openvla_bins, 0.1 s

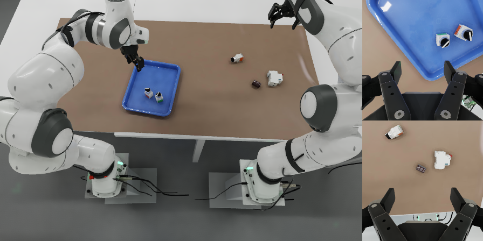R 430 -395 904, 2 40 92, 99 9 -6, 88. L -219 -257 997, -2 43 90, 70 65 -29, 66. Camera 1022, 0 -39 -92

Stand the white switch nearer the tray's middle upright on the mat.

128 128 128 128 128 128 255 134 134 132 128 132 135 194
